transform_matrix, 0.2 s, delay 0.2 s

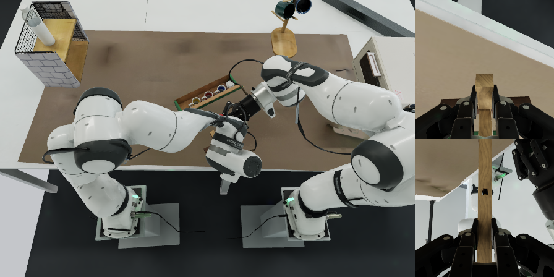R 238 -29 189, -47 78 -41, -85 -53 -2, 18. L 194 -44 19, 46 22 -86, -42 91 1, 21. Camera -203 21 1079, 40 0 -92, 1 -100 0
right matrix: 0.232 -0.850 -0.473 0.238 -0.333 -0.526 0.782 -0.029 -0.914 -0.024 -0.405 0.189; gripper: 0.018
left matrix: -0.782 -0.423 0.457 0.194 -0.362 0.906 0.220 -0.044 -0.507 0.007 -0.862 0.019; gripper: 0.021

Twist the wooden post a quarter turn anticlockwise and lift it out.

right matrix: 0.288 -0.668 -0.687 0.244 -0.263 -0.745 0.614 -0.029 -0.921 0.004 -0.390 0.187; gripper: 0.000
left matrix: -0.853 -0.156 0.498 0.190 -0.132 0.988 0.084 -0.030 -0.505 0.006 -0.863 0.020; gripper: 0.000
